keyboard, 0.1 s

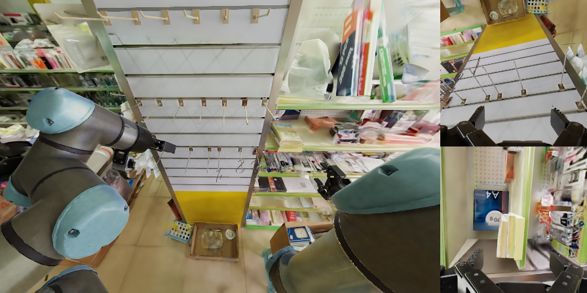R 446 523 411, -5 17 98, 1 98 -17, 88. L -213 351 386, 16 80 58, -96 0 27, 88. Camera 594, -1 67 75, 100 1 0

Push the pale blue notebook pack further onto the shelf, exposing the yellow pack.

L> d34 f9 w4 i2 e3 l1
